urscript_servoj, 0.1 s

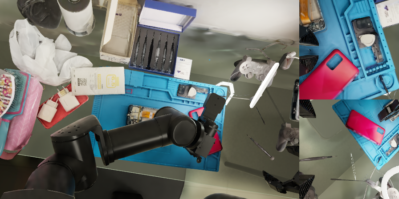R joints 70 -44 -29 -126 -8 21 38, 151 -384 120, 28 32 -91, 76 -65 0, 105. L joints -22 5 -71 -82 89 39 74, 224 -107 23, 16 -5 -99, -32 -95 0, 19. Camera 181 163 1001, 12 -14 -98, 13 -98 15
servoj([1.2280, -0.7746, -0.5136, -2.1935, -0.1357, 0.3747, 0.6548]) # right
rq_move(0) # right
servoj([-0.3809, 0.0826, -1.2341, -1.4245, 1.5603, 0.6750, 1.2879]) # left
rq_move(209) # left

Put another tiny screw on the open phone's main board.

servoj([-0.3807, 0.0795, -1.2383, -1.4175, 1.5557, 0.6715, 1.2809]) # left
rq_move(207) # left
